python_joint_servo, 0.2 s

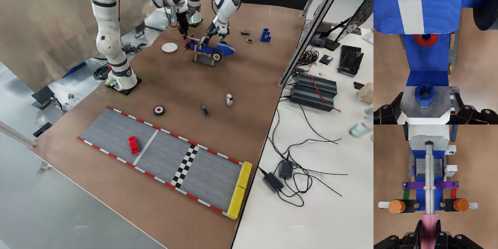R joints 36 14 38 -124 -33 131 91, 200 -5 163, 25 -6 -97, 9 -99 9, 22. L joints -34 40 -18 -85 -12 104 -49, 355 5 150, -50 -4 -87, 9 -100 0, 74. Camera 846 -1128 869, -28 48 -83, 87 49 -2
right.servo_j([0.630, 0.252, 0.668, -2.164, -0.572, 2.289, 1.589])
right.gripper.move(0.022)
left.servo_j([-0.594, 0.694, -0.311, -1.481, -0.217, 1.808, -0.853])
left.gripper.move(0.074)

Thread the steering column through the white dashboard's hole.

right.servo_j([0.631, 0.243, 0.669, -2.170, -0.570, 2.291, 1.587])
right.gripper.move(0.000)
left.servo_j([-0.582, 0.669, -0.317, -1.518, -0.232, 1.824, -0.839])
left.gripper.move(0.034)
